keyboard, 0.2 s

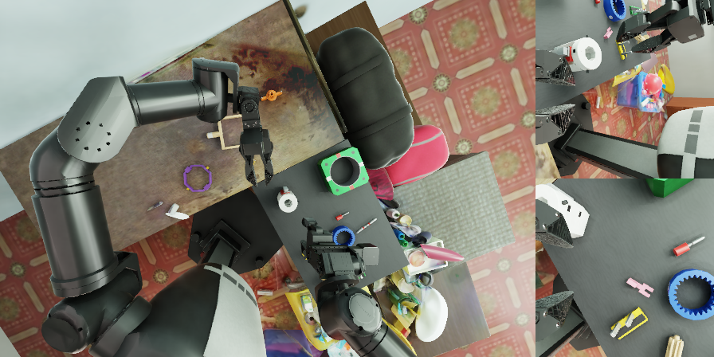R 118 707 -253, -14 99 -6, -4 -7 -100, 55. L -20 673 -85, 9 50 -86, -99 0 -10, 23. Camera 819, 0 99 -11, 100 0 0

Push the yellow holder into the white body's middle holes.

R> d5 f1 s11 e5 l1 x1 L> x1
